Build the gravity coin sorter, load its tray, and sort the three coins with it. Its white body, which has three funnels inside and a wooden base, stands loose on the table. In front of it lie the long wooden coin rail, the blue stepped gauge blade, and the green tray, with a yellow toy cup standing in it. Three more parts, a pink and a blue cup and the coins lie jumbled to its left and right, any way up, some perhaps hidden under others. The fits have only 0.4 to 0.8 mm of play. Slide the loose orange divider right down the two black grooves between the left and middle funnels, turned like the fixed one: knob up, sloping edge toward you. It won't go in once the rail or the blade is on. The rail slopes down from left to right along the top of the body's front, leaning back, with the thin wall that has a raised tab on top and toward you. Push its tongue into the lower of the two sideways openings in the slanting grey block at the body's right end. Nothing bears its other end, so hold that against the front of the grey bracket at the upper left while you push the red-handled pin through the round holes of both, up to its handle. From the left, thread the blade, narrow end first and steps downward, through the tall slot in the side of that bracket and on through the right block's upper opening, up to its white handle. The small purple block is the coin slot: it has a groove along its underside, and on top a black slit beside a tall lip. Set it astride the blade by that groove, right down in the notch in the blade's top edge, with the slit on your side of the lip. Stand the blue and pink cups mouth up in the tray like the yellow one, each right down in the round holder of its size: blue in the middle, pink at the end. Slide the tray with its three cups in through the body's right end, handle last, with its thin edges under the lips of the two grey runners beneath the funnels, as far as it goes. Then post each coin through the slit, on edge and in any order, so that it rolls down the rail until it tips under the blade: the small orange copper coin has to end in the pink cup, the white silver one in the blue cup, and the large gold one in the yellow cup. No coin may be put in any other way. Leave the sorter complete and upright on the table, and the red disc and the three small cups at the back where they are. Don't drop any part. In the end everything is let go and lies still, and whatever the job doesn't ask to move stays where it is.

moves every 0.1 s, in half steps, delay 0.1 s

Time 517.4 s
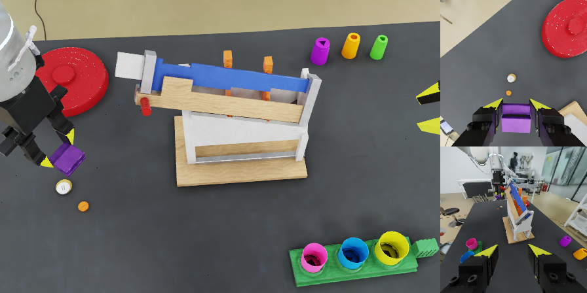C559 R578659359422561514518500598046e686595243 L436678356511599498555496583043e418558246

L538356533525518518490
L548364533527522520490e522474445
L552368533529524524490
L562376534532528524490
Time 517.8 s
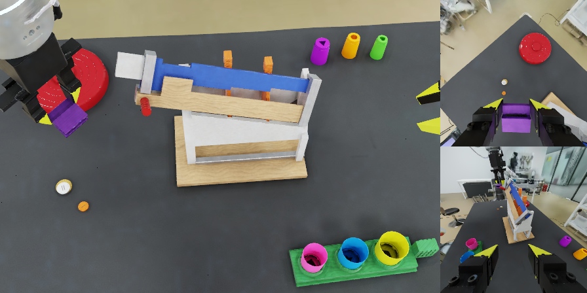C559 R578659359422561514518500598046e686595243 L442654360497599513567493574043e424552235

L570382537534530526490
L572396535534532530490
L576402537538534535490
L580404535538536535490
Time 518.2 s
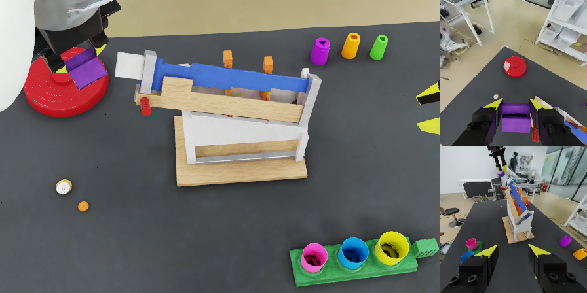C559 R578659359422561514518500598046e686595243 L454634368483591537583493555043e431549228

L580408533538536535490
L578428533536534534490
L576450533534534534490
L576502533532532532490
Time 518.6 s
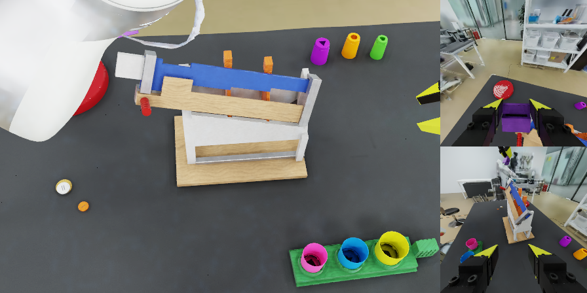C559 R578659359422561514518500598046e686595243 L469618375476572565595503532043e441548223

L574544531530528530490
L565584524522524528490
L558596526518520525490
L533580518513512519490
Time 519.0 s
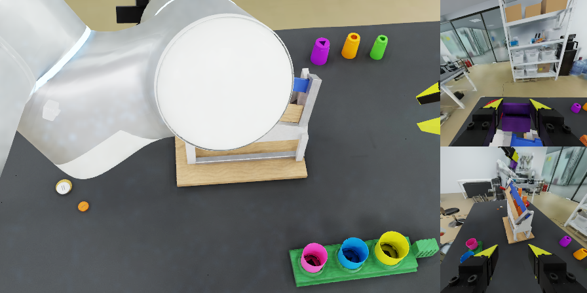C559 R578659359422561514518500598046e686595243 L483623381479553582598514515043e454550227

L515562509507508516490
L500536500505504508490
L492528493
L492514495
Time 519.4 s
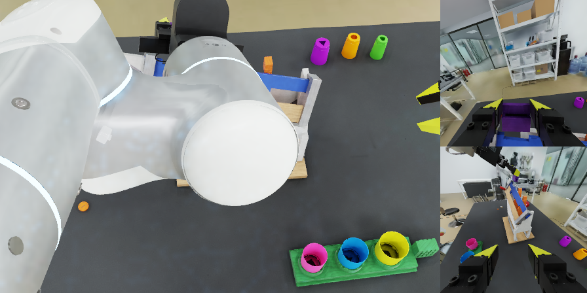C559 R578659359422561514518500598046e686595243 L487638382481546587597522510043e469556231

hold
L506492500
L506490500
L506490500
L504494500
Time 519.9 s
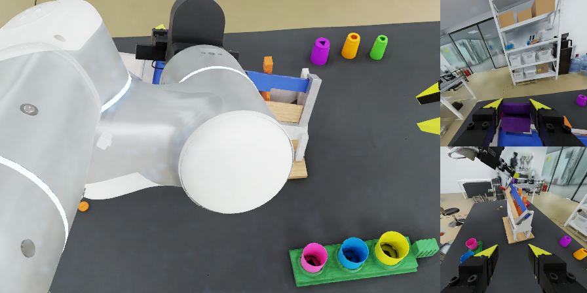C559 R578659359422561514518500598046e686595243 L486639382480546586597523510043e470556232

L502496502
hold
hold
hold
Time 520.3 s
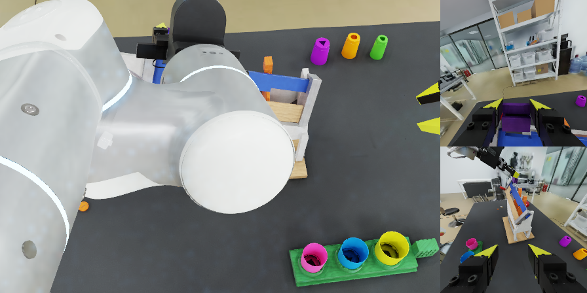C559 R578659359422561514518500598046e686595243 L486639382480546587597523510043e470556231

hold
L498504496
L497510492
L495512492
L495514492
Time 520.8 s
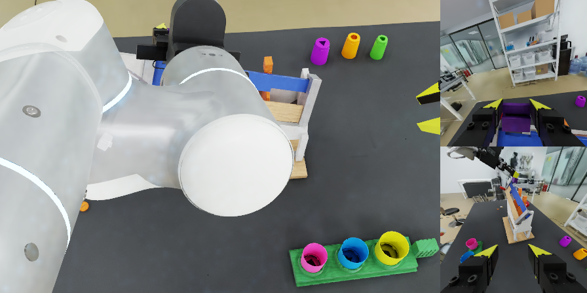C559 R578659359422561514518500598046e686595243 L486639382480545587597522510043e471556231

L496510494
L498508496
L498508500
L496510502
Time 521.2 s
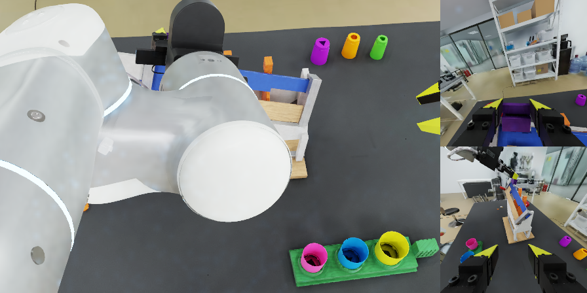C559 R578659359422561514518500598046e686595243 L486640381480545587597523510043e472557231

L496510502
L494508500
L494508504486496499490
L494512506472492496490
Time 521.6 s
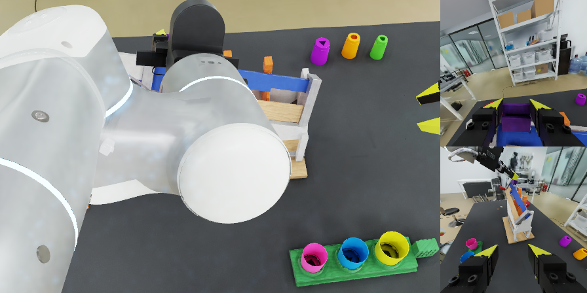C559 R578659359422561514518500598046e686595243 L486641381479547586596524510043e470557232

L502506506469492488490
L502506506471492490490
L504506504477494490490
L508504503482496493490
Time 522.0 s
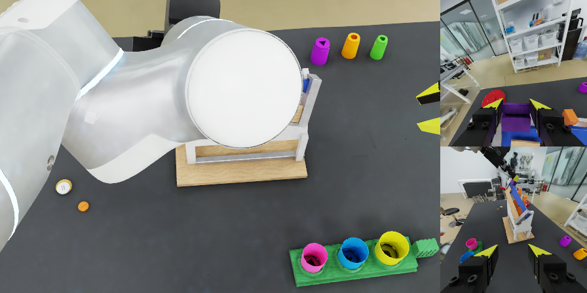C559 R578659359422561514518500598046e686595243 L484643382476564573596524511043e458554236

L504502498490498495490
L506498496
L504502496498502502490
L504504496498504506490
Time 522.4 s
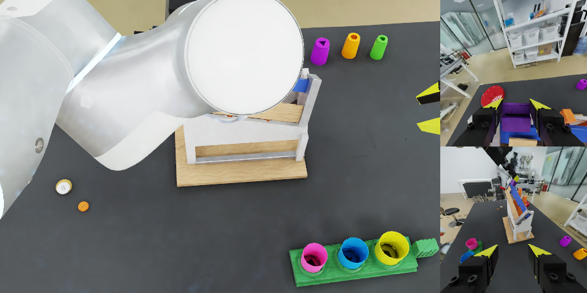C559 R578659359422561514518500598046e686595243 L484644382476568569597523510043e454554238

L508506499497508512490
L512506499495510518490
L512504499497506512490
L510502501
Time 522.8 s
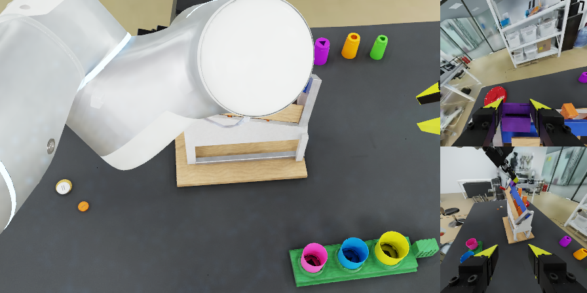C559 R578659359422561514518500598046e686595243 L484645382474568568595531505043e456555238

hold
hold
hold
L504504496497508514490
L508508495494516528490
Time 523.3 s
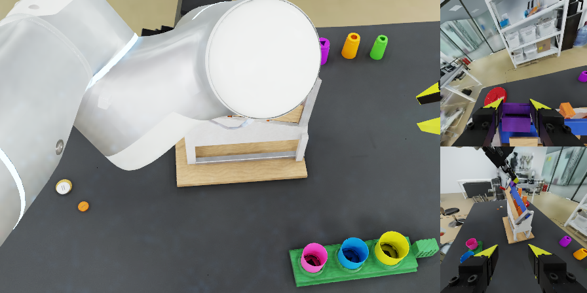C559 R578659359422561514518500598046e686595243 L485645382473568569594535503043e457555238

L516510495497510518490
L518506499
L512504499
L504504496501494490490
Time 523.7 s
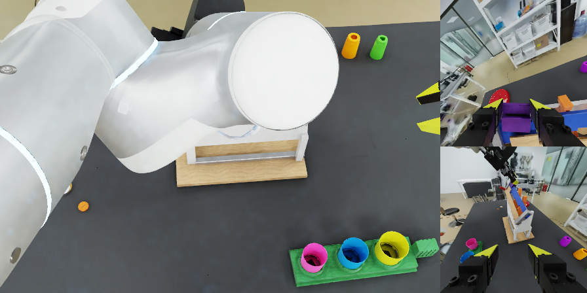C559 R578659359422561514518500598046e686595243 L487646382470566569590544498043e460556238

L500504496503488478490
L496506494503490478490
L495510492503492482490
L495510492501492486490
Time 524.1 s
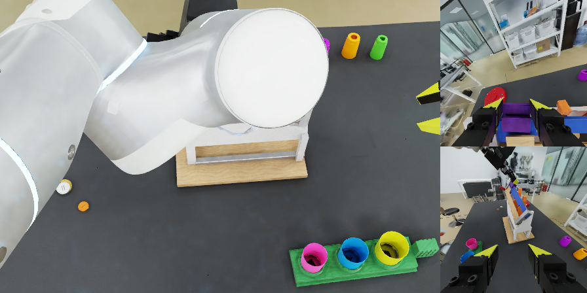C559 R578659359422561514518500598046e686595243 L487646381473567569594533505043e458555238

L496510494498496494490
L498506496
L500506496
L500506496
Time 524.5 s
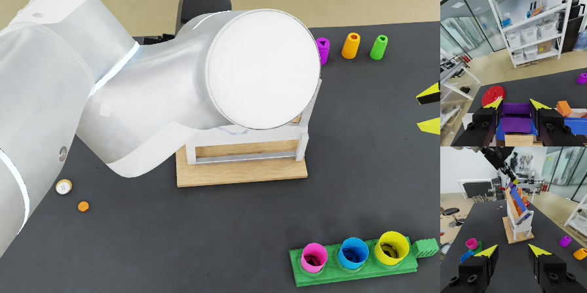C559 R578659359422561514518500598046e686595243 L486647381474568569595529508043e457555238

L500506496
L500504498
hold
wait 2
L500502500500500500514
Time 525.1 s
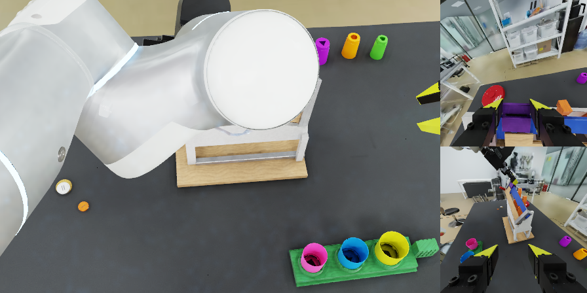C559 R578659359422561514518500598046e686595243 L486647381474568569596529508043e457555238

L500502500500500500511
L500500500500500500507
hold
hold
